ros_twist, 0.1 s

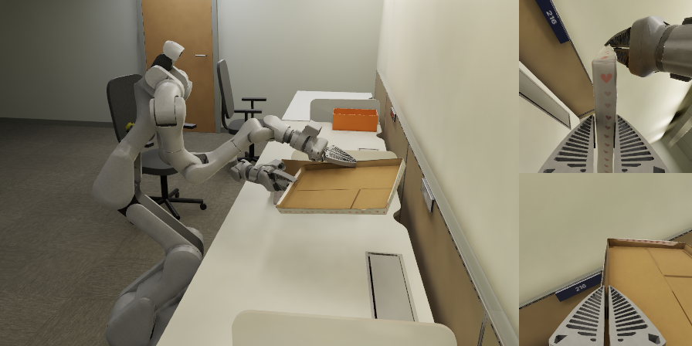R 660 -202 367, 86 -42 -29, -50 -81 -30, 3. L 457 -167 272, 58 -81 10, -38 -15 91, 34. Base. Camera 222 -1781 912, 6 94 -34, 100 -6 0

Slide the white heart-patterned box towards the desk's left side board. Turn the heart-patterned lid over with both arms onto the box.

right_twist: {linear: {x: -0.029, y: -0.007, z: 0.093}, angular: {x: 0.44, y: -0.49, z: 0.11}}
right_gripper: {position: 0.000}
left_twist: {linear: {x: 0.020, y: 0.016, z: 0.011}, angular: {x: 0.50, y: -0.52, z: 0.16}}
left_gripper: {position: 0.000}
cmd_vel: {linear: {x: 0.000, y: 0.000}, angular: {z: 0.00}}
